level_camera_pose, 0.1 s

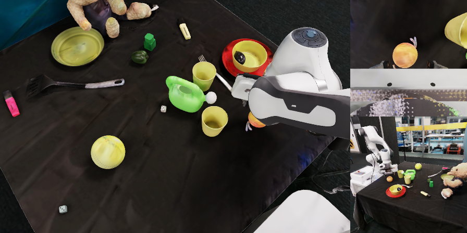R 261 672 379, -3 100 -2, -97 -3 25, 79. Camera 761, 1 89 46, 100 -1 0
R565668345497600498403497525079

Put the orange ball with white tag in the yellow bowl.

R566668344500600500403500526080
